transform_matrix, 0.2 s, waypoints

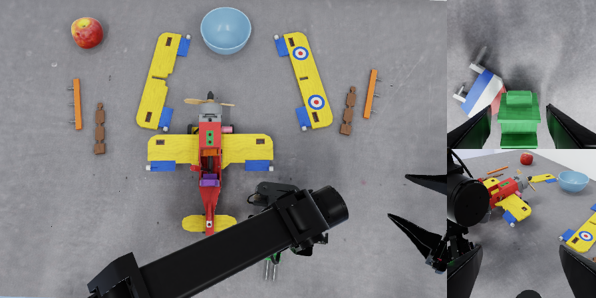R 260 -296 205, 49 78 -38, 85 -53 0, 72. L 207 -108 29, -3 1 -100, -12 -99 -1, 48. Camera 145 -8 766, 32 0 -95, 1 -100 0
right matrix: 0.201 0.846 0.494 0.260 0.317 -0.533 0.785 -0.296 0.927 -0.002 -0.375 0.205; gripper: 0.072
left matrix: 0.993 -0.116 -0.027 0.207 -0.116 -0.993 0.013 -0.108 -0.028 -0.010 -1.000 0.029; gripper: 0.048

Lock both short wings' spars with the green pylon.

right matrix: 0.201 0.847 0.493 0.260 0.317 -0.532 0.785 -0.296 0.927 -0.001 -0.376 0.205; gripper: 0.073
left matrix: 0.993 -0.116 -0.025 0.208 -0.116 -0.993 0.009 -0.110 -0.026 -0.006 -1.000 0.025; gripper: 0.045
